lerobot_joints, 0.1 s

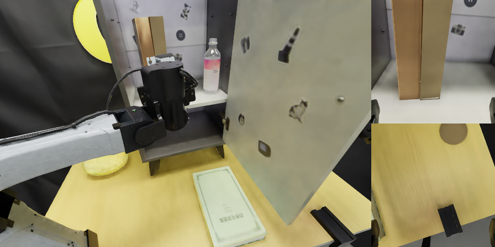R joints -12 76 98 -85 -7 -12, 269 -348 314, 47 2 -88, 3 -100 -1, 98. L joints -50 80 74 6 -68 -5, 349 136 424, 95 31 0, 31 -95 9, 98. Camera -77 15 581, 82 13 -56, 13 -99 -5
{"right_j1.pos": -12.0, "right_j2.pos": 76.2, "right_j3.pos": 98.1, "right_j4.pos": -85.1, "right_j5.pos": -6.7, "right_j6.pos": -12.3, "right_grip.pos": 100, "left_j1.pos": -50.0, "left_j2.pos": 79.6, "left_j3.pos": 74.4, "left_j4.pos": 5.6, "left_j5.pos": -68.3, "left_j6.pos": -4.7, "left_grip.pos": 100}

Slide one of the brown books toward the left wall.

{"right_j1.pos": -12.0, "right_j2.pos": 76.2, "right_j3.pos": 98.1, "right_j4.pos": -85.1, "right_j5.pos": -6.7, "right_j6.pos": -12.3, "right_grip.pos": 100, "left_j1.pos": -49.2, "left_j2.pos": 80.9, "left_j3.pos": 74.7, "left_j4.pos": 4.5, "left_j5.pos": -73.9, "left_j6.pos": -0.8, "left_grip.pos": 100}
